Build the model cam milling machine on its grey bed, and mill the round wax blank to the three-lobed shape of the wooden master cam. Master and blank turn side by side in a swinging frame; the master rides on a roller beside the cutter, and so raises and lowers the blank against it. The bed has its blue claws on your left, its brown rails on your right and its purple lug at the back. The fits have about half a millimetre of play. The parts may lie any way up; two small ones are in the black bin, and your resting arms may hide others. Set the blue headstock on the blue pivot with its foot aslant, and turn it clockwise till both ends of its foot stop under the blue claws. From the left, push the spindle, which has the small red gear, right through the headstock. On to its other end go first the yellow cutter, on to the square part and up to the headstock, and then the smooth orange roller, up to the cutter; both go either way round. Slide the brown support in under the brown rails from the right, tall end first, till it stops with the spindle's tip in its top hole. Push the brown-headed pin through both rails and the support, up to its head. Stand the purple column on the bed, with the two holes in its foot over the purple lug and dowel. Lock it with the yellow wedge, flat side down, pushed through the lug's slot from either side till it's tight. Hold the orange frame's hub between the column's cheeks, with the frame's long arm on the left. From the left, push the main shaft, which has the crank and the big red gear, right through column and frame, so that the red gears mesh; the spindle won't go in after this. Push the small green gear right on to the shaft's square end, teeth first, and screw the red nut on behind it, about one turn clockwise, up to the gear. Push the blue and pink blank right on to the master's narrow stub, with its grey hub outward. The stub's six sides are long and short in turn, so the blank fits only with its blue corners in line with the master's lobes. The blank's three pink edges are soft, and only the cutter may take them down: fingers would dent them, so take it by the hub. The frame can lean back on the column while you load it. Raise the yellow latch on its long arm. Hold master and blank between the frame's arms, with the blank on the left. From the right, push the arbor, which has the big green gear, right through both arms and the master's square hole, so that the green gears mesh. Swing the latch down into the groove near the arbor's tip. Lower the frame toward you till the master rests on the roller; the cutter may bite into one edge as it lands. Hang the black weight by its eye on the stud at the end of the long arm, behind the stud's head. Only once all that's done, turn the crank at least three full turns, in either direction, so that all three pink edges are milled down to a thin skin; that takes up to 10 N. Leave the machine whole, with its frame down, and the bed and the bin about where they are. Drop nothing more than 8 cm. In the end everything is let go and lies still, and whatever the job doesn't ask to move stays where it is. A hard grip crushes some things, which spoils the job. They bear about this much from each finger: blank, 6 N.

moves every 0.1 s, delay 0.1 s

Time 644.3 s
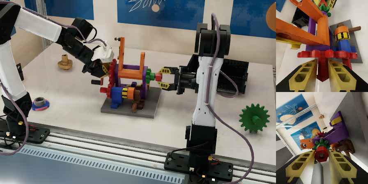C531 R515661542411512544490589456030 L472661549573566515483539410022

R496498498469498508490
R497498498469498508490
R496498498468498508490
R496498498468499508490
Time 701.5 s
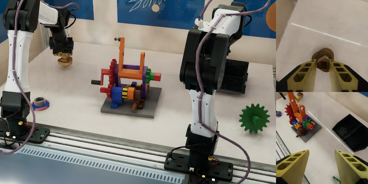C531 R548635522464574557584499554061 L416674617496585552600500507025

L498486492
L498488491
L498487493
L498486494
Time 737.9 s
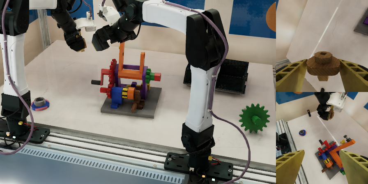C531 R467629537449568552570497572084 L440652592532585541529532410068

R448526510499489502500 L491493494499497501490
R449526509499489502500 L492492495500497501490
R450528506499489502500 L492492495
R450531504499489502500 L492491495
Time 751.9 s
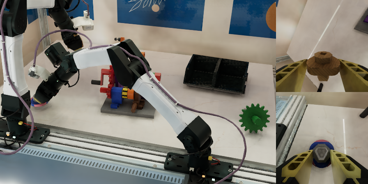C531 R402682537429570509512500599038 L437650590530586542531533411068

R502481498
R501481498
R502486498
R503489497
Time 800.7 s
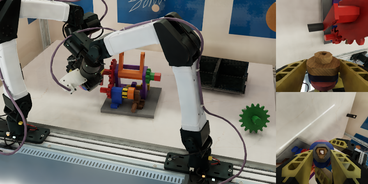C531 R451657524472574561437438547038 L456659532525596484593472477068

R497500498 L503495494497500498490
R498501499 L503495495498500497490
R498501499 L503495495498500497490
R498501500 L503495495498500497490
R498501500 L503495495498500497490
R498501501 L503495495498500497490
R498501501 L503495495498500497490
R498501501 L503495495498500497490
R498501501 L503495495498500497490
R498501501 L503495495498500497490
R498501501 L503495495498500497490
R498501501 L503495495498500497490
R498501501 L503495495498500497490
R498501501 L503495495498500497490
R498501501 L503495495498500497490
R501503504500502500500 L503495495498500497490
R503503507500503500500 L503495495498500497490
R505504509500504499500 L503495495498500497490
R506505509501504499500 L503495495498500497490
R506505510501504499500 L503495495498500497490
R509505512501505498500 L503495495498500497490
R512506515502507497500 L503495495498500497490
R512506514502506497500 L503495495498500497490
R512506514502506497500 L503495495498500497490
R512506514502506497500 L503495495498500497490
R512506514502506497500 L503495495498500497490
R512506514502506497500 L503495495498500497490
R512506514502506497500 L503495495498500497490
R512506514502506497500 L503495495498500497490
R512506514502506497500 L503495495498500497490
R509504511501505498500 L503495495498500497490
R503502504500502499500 L503495495498500497490
R500500500500500500500 L503495495498500497490
L503495495498500497490
L503495495498500497490
L503495495498500497490
L503495495498500497490
L503495495498500497490
L503495495498500497490
L503495495498500497490
L503495495498500497490
L503495495498500497490
R500500499499501501500 L503495495498500497490
R499499498 L503495495498500497490
R499497497 L503495495498500497490
R500496496 L503495495498500497490
R500496497 L503495495498500497490
R500496498 L503495495498500497490
R500497498 L503495495498500497490
R500497498 L503495495498500497490
R501497499 L503495495498500497490
R501497499 L503495495498500497490
R501497500 L503495495498500497490
R501497500 L503495495498500497490
R501497500 L503495495498500497490
R501497500 L503495495498500497490
R501497500 L503495495498500497490
R501497500 L503495495498500497490
R501497500 L503495495498500497490
R501497500 L503495495498500497490
R501497500 L503495495498500497490
R501497500 L503495495498500497490
R504498503499502501500 L503495495498500497490
R506499506500504501500 L503495495498500497490
R509500509501504500500 L503495495498500497490
R509500509500504500500 L503495495498500497490
R509500509501505500500 L503495495498500497490
R510500510501505500500 L503495495498500497490
R513501513501506499500 L503495495498500497490
R516502515502507498500 L503495495498500497490
R519502517502508497500 L503495495498500497490
R519502517502508497500 L503495495498500497490
R519502517502508498500 L503495495498500498490
R518502517502508498500 L503495495498500498490
R518502517502508498500 L503495494497500498490
R518502517502508498500 L503495495498500498490
R518502517502508498500 L503495494498500498490
R518502517502508498500 L503495494498500498490
R518502517502508498500 L502495495498500498490
R513502512502506498500 L502495494497500498490
R505501505501502499500 L503495494497500498490
R500500501500500500500 L503495494498500498490
R501500501 L502495494497500498490
L502495494497500498490
R501500502 L502495494498500498490
L503495494497500498490
L502495494497500498490
R501500502 L502495494497500498490
L503495494497500498490
L503495494497500498490
L503495494497500498490
R500500499500501501500 L503495494498500498490
R499499497499502503500 L502495495498500498490
R499500496499502503500 L502495494497500498490
R499501494499502502500 L502495494497500498490
R500501495499502502500 L503495495498500498490
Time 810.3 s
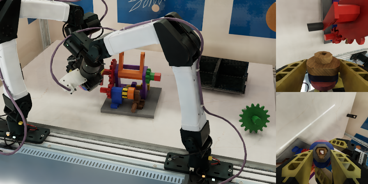C531 R451657524472575560437438547038 L456659532525595484593472477068

R501502496 L503495495498500498490
R501502497 L503495495498500497490
R501502497 L503495495498500497490
R501502497 L503495495498500497490
R501502498 L503495495498500497490
R502503498 L503495495498500497490
R502503499 L503495495498500497490
R502503498 L503495495498500497490
R502503498 L503495495498500497490
R502503498 L503495495498500497490
R502503498 L503495495498500497490
R502503498 L503495495498500497490
R502503498 L503495495498500497490
R502503498 L503495495498500497490
R502503498 L503495495498500497490
R504504501500502501500 L503495495498500497490
R507505505500503499500 L503495495498500497490
R509506507500503498500 L503495495498500497490
R509506507500503498500 L503495495498500497490
R509506508500504498500 L503495495498500497490
R513507510500505497500 L503495495498500497490
R516507513501506496500 L503495495498500497490
R519508515502507495500 L503495495498500497490
R519508515502507495500 L503495495498500497490
R519508515502507496500 L503495495498500497490
R519508515502507496500 L503495495498500498490
R518508515502507496500 L503495495498500498490
R518508514501507496500 L503495495498500498490
R518508514502507496500 L503495495498500498490
R518508515502507496500 L503495495498500498490
R518508515501507496500 L503495495498500498490
R513506511501505497500 L503495495498500498490
R504502504500502499500 L503495495498500498490
R500500500500500500500 L503495495498500498490
L503495495498500498490
L503495495498500498490
L503495495498500498490
L503495495498500498490
L503495495498500498490
L503495495498500498490
L503495495498500498490
L503495495498500498490
L503495495498500498490
R500500499 L503495495498500498490
R499499498499501501500 L503495495498500498490
R497498497 L503495495498500498490
R495497497 L503495495498500498490
R496497498 L503495495498500497490
R496498499 L503495495498500498490
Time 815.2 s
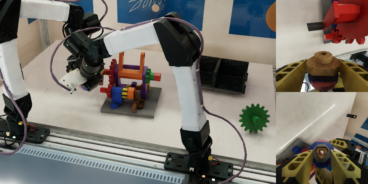C531 R451657523472575560437439547038 L456659532525595483593471477068

R496498500 L502495496
R496498500 L502496496
R496499501 L502495496
R496499501 L502495496
R496499502 L502495496
R497499502 L502496496
R497499502 L502496496
R497499502 L502495496
R496499502 L502495496
R496499502 L502496496
R497499502 L502495496
R497499502 L502495496
R496499502 L502495496
R497499502 L502496496
R498499501500501501500 L501498498
R500500500500500500500 L500500500500500500490
hold
R500500500501501499500
R500500500502503498500
R501500500505505496500
R501500501507508494500
R501499501510510492500
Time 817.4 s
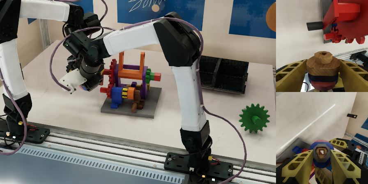C531 R451657524473575561437439547038 L456659532525595483593471477068

R502499500511512491500
R503498500512512490500
R503497499513513490500 L502499501
R503497498513512490500 L502499502
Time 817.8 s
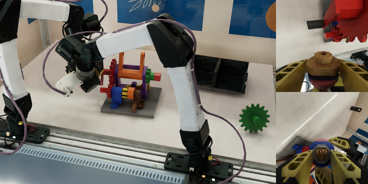C531 R451657524485571569437439549038 L455659531524595482593472476068

R503496497513511490500 L502499503
R503496497511510491500 L502499503
R503496497510509492500 L502499503
R503496497508507494500 L502499503
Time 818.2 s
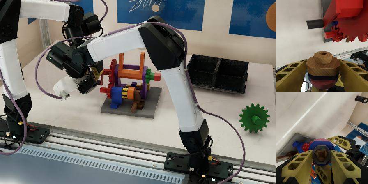C531 R451657525498564577438439549038 L455659531524595482593472476068

R503495497506504495500 L502499503
R503495497505503496500 L502499503
R503496497505502496500 L502499503
R502496497505502496500 L502499502
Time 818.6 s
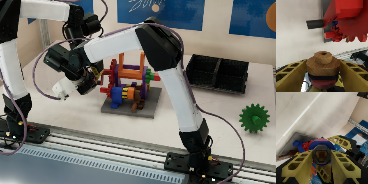C531 R452657525501562578438439549038 L455659531525595482593472476068

R502496497504501497500 L502499502
R501496497502500497500 L501500503
R501496497 L500500503
R500497498 L500500503
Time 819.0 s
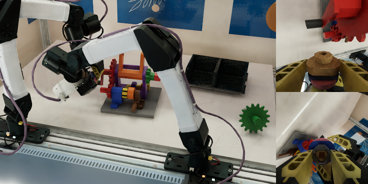C531 R452657525503560580438439549038 L456659531526595481593471478068

R500497499 L499500504
R500497500 L499500504
R500498500 L499500504
R500498500 L499500504
R500498500 L499500504
R500498500 L499500504
R500498500 L499500504
R500498500 L499501503
R500498500 L499501503
L499501503
L499501503
L500501502
L500501502
L499501502
L499501502
L499501502
R500499501 L499501502
R500500503498499500500
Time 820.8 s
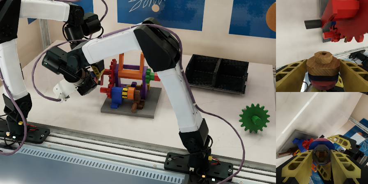C531 R452656525504560580437440549038 L456658531526595482593470477068

R502501504498500500500
R503501504499501499500
R504502505
R506502506
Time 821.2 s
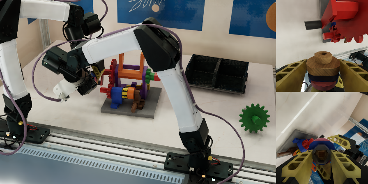C531 R452656525504560580436440548038 L456658531526595482593470477068

R506502506
R505502506
R505502505
R505502505
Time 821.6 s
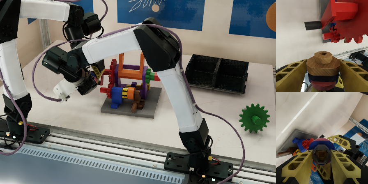C531 R453656525504560580436441548038 L457658531526595483593470477068

R505502505
R505502505
R505502505 L498500499
R504502503 L498500498
R503502502 L497500496
R503502502 L497500496
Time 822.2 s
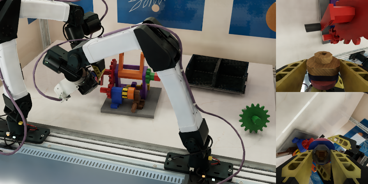C531 R453657526504561579436441549038 L457659532527595484593470477068

R503501501 L497500496
R503501501 L498500496
R504501500 L498500495
R504501500 L498500495
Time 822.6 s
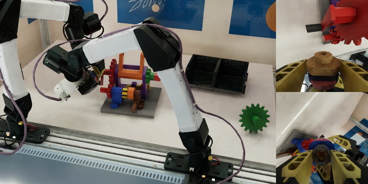C531 R453657526504560580436440549038 L457659532526595485593471477068

R504501500 L498500495
R504501500 L499499495
R504501500 L499499495
R500500500500500500500 L499499495
L498500496
L498500496
L498500496
L499500495
L499500495
L499500496
L498500496
L498500496
